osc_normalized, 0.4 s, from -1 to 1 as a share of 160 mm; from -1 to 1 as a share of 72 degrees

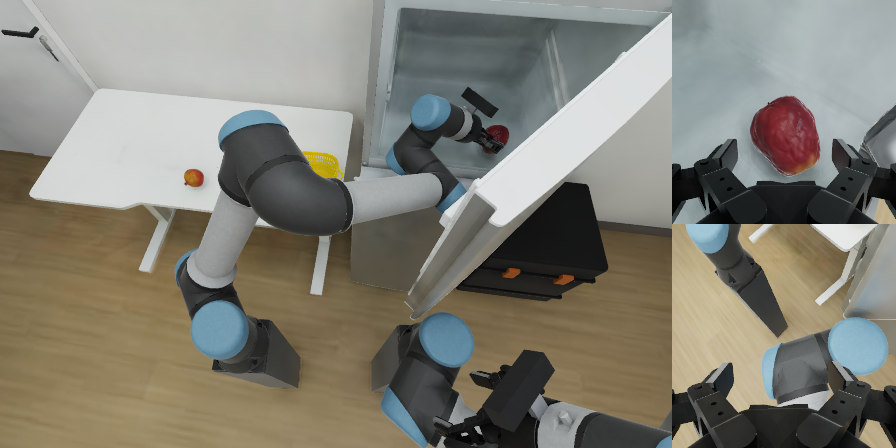R -125 -197 541, 23 40 -89, 69 -71 -14, 85. L 527 -403 395, 32 -73 -60, -86 -49 14, 84. Camera -140 -18 1116, 47 2 -88, 4 -100 -1

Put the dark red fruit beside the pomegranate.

[0.000, 0.000, 0.000, 0.000, 0.000, 0.000, -1.00, 0.047, -0.092, -0.073, 0.000, 0.000, 0.000, -0.99]
